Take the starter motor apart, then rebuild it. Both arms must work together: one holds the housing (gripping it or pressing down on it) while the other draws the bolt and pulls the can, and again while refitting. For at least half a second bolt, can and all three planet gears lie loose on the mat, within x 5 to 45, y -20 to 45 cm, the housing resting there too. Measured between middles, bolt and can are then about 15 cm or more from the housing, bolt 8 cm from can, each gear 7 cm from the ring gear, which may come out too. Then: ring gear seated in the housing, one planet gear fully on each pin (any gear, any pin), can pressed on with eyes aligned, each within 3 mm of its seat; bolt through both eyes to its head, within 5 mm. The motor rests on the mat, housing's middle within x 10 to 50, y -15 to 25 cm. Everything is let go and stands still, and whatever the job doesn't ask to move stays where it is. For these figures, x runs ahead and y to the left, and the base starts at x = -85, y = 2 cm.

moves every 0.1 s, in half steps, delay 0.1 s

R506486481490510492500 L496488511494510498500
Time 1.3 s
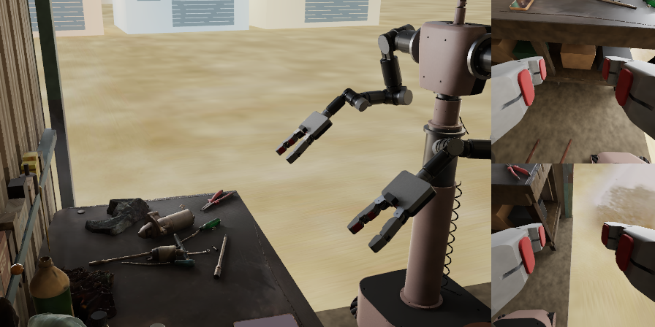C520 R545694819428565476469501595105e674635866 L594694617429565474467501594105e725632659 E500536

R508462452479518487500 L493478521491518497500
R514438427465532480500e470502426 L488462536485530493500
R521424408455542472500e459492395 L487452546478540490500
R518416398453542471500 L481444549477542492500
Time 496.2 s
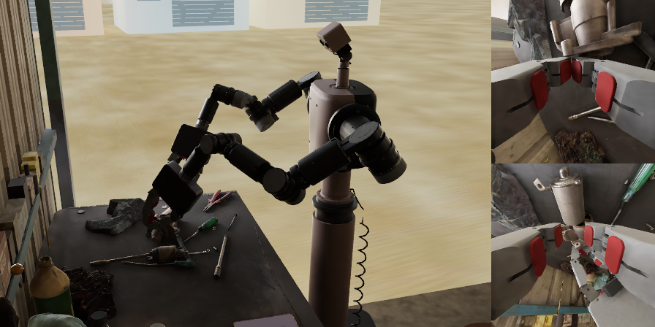C520 R435682673463582457585511448047e507621761 L420695642448579532568561458011e523631581 E500536

R519502544493496489523
R518504548495496490525
R518502546497498492521
R511502533496498494513
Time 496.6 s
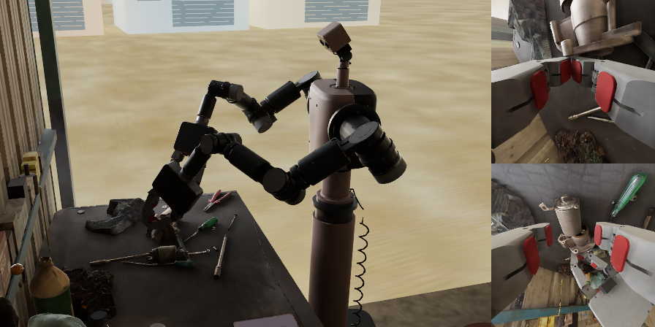C520 R439682683471583453587503450086e506625769 L420695642448579532568561458011e523631581 E500536

R506502521498498496507
R503500510
hold
hold
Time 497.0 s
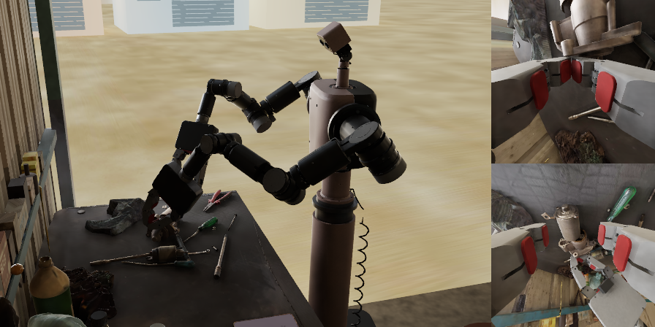C520 R441682686473583452587500451095e506626773 L420695642448579532568561458011e523631581 E500536

hold
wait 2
L504490496
L507482493
L511482489502496500500
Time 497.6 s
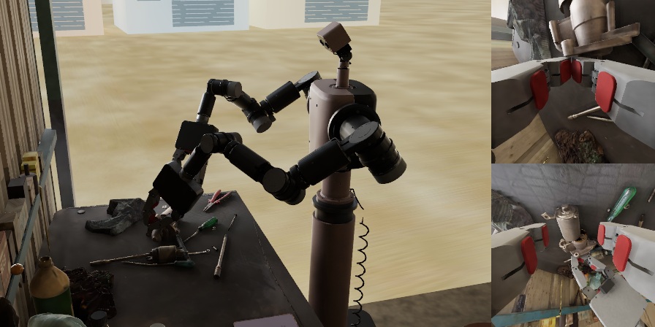C520 R441682686473583452587500451095e506626773 L421695642449580532568560458011e523631580 E500536

L513482489502492500500
L517488487500486500500
L521488486500482500500
L513494493500490500500
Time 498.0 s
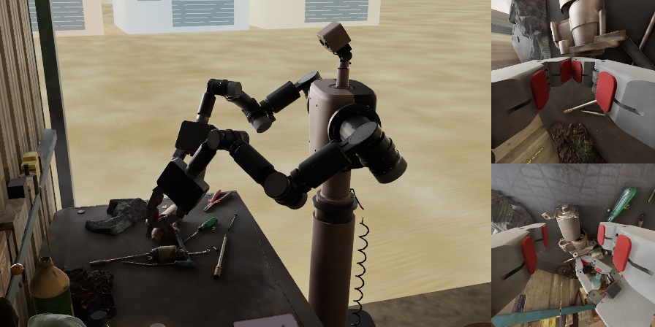C520 R441682687473583452587500451095e506626773 L425692640447580528572560464011e524634579 E500536

L502496500
hold
hold
R502502502500502500500 L498498502500502500500 B501495506
R504502504500504500500 L498498506500504500500 B501491511
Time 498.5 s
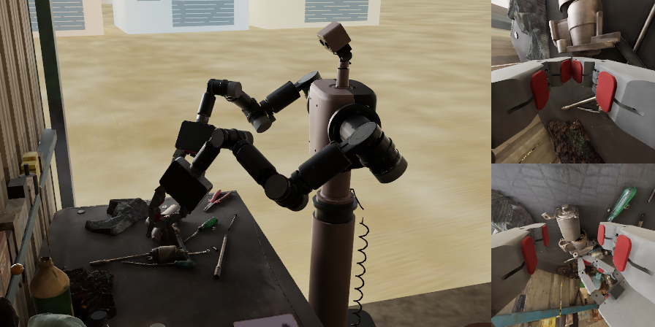C520 R441682686473583452587500451095e505626773 L425692639446580527572560466011e524635579 E500536

R506502504500506500500 L497498508500504500500 B502487516
R506500504500506500500 L495500508500506500500 B502484518
R506502505500506500500 L495500508 B502483520
R505502507 L497498508500506500500 B502483520
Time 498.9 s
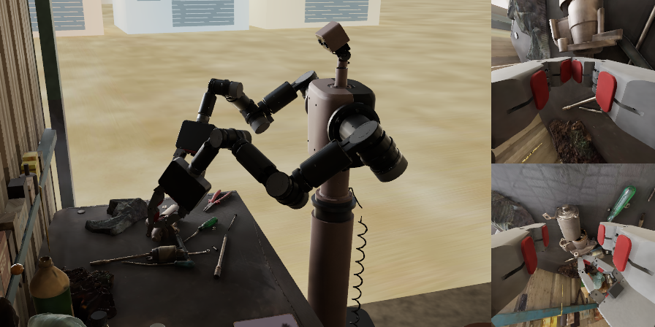C520 R441682687472583452587500450095e503628775 L425692639446580526572560465011e525633580 E500536

R506502505500504500500 L497498510500506500500 B501483521
R503500504500506500500 L495500507500504500500 B501484521
R505500505500506500500 L497500510500506500500 B501484521
R505500507500506500500 L497498510500506500500 B501484521
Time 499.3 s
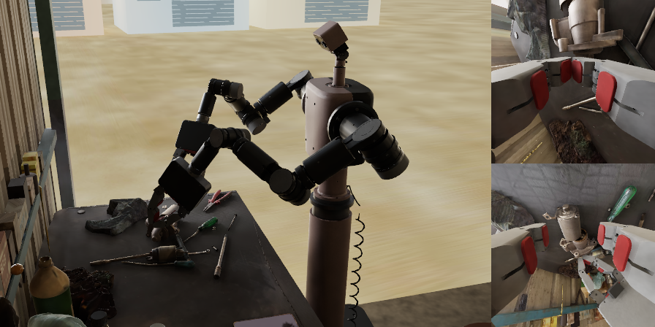C520 R441682687473583452587500450095e499629777 L425692639446580526572560465011e527632583 E500536

R505502507500506500500 L495498507500506500500 B502483521
R505502505 L495500507 B502483521
R507502505500504500500 L496500510500504500500 B502483520
R505500505500506500500 L496500509500506500500 B501483520
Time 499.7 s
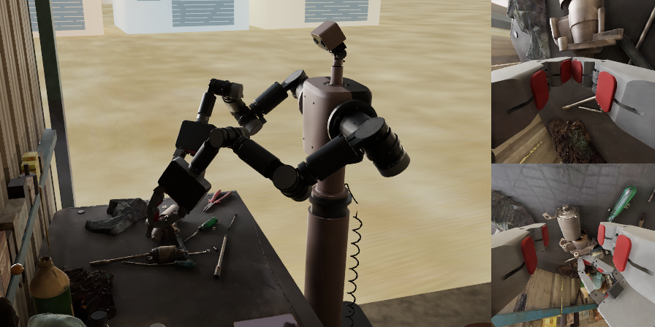C520 R441682687473583452587500450095e494631778 L425692639446580526572560465011e530630586 E500536

R505500505500506500500 L496498509500506500500 B501484520
R505502505500506500500 L496498509500506500500 B501484521
R505502505500506500500 L496500507500506500500 B501484521
R507500506498506500500 L496500507500506500500 B501484521
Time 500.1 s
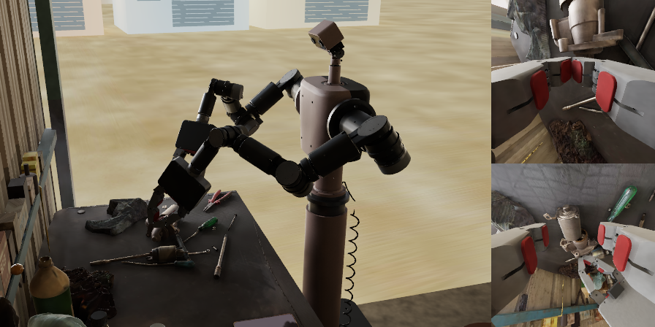C520 R441682687472583452587500450095e490632779 L425692639447580526572560464011e532629589 E500536

R503500503 L497498505 B501488515
B500492509
hold
hold
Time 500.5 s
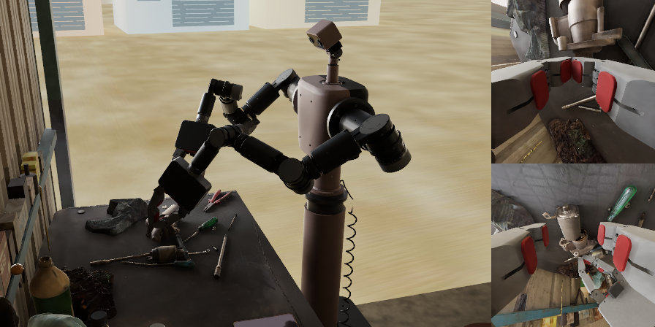C520 R440682687473583451587499451095e487633780 L425692638446580526572560465011e534628591 E500536

hold
hold
hold
R495508497498496499500
R491516496497494497500
